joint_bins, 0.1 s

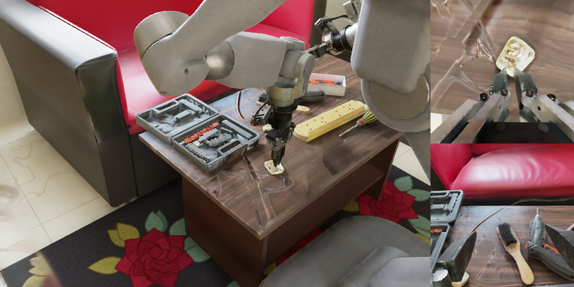R joints -90 68 24 115 19 -27 8, 423 -209 190, 81 13 -58, 16 -99 1, 88. L joints 22 -62 65 -97 -127 0 -71, 241 43 30, -1 0 -100, 20 -98 0, 11. Camera -305 683 705, 63 -50 -59, -62 -79 0

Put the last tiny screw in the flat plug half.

128 128 128 128 128 128 128 255 123 127 125 129 122 136 125 47
